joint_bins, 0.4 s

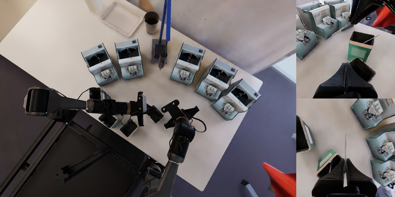R joints 12 80 -61 4 52 -58, 322 -230 195, 41 10 -91, 84 -43 33, 2. L joints -58 100 -56 -11 -12 8, 268 -116 161, 50 -71 -49, -82 -57 0, 0. Camera 171 -138 989, 15 9 -98, 55 -84 1

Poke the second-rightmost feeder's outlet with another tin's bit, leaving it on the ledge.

124 147 127 113 101 189 0 129 140 100 118 157 132 0
